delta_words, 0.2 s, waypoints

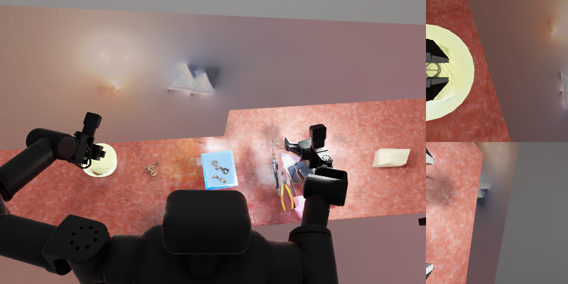R 339 1120 455, -18 57 80, 97 -2 23, 107. L -421 1174 394, -1 97 23, 97 6 -22, 19. Camera 1259, 1 94 35, 100 -1 0

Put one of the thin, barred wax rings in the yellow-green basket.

L left 1 down 39 near 5 ccw 1 close 11
